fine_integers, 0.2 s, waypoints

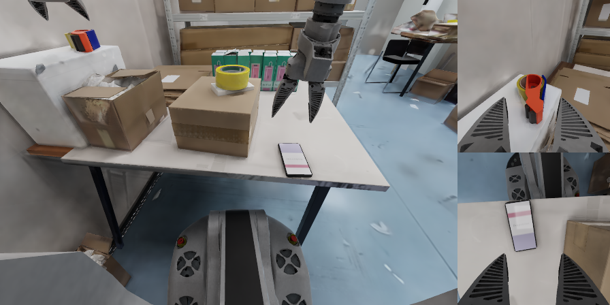R 265 -166 898, 14 5 -99, 20 98 8, 101. L 514 538 1142, 78 36 -51, 40 -92 -4, 101. Base. Camera -233 27 1162, 78 0 -63, -1 -100 -2
26517,-16551,89750,3131,29893,959,10090,51378,53845,114193,-24977,-4837,-14027,10055,0,0,0

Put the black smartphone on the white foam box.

22725,-19106,83327,1007,31360,-14,10242,51405,53925,114132,-24956,-4768,-14107,10158,31,-6,-7
